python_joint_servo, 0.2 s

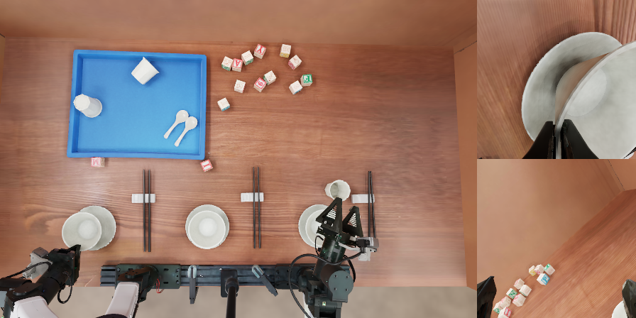R joints -4 0 1 1 15 39, 234 -309 201, 94 -33 1, -25 -73 -63, 91. L joints 84 78 41 -50 24 3, 90 449 67, 42 0 -91, 90 -16 42, 5. Camera 296 -4 940, 8 -3 -100, 2 -100 3
right.servo_j([-0.072, 0.008, 0.016, 0.014, 0.263, 0.687])
right.gripper.move(0.091)
left.servo_j([1.462, 1.362, 0.723, -0.879, 0.415, 0.049])
left.gripper.move(0.005)

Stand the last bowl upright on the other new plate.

left.servo_j([1.465, 1.401, 0.686, -0.879, 0.447, 0.052])
left.gripper.move(0.000)
